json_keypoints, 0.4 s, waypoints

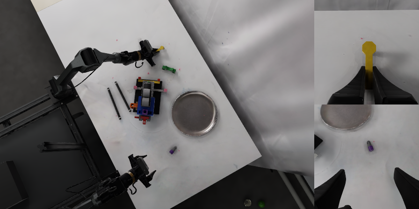R 233 -283 203, 67 3 -74, 6 -100 1, 77. L 576 264 13, 85 -3 -53, -4 -100 -1, 10. Camera 310 -223 1442, 8 14 -99, 88 -48 0
{"right": {"points": [152.0, -286.9, 291.6, 229.8, -234.6, 202.4, 235.3, -331.1, 202.9]}, "left": {"points": [474.0, 267.0, 77.0, 575.2, 249.1, 13.3, 576.3, 278.8, 13.7]}}

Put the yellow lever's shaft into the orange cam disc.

{"right": {"points": [151.3, -287.2, 286.2, 226.1, -235.1, 194.2, 231.6, -332.6, 195.2]}, "left": {"points": [473.7, 266.2, 99.1, 575.3, 252.9, 35.8, 576.1, 272.9, 36.0]}}
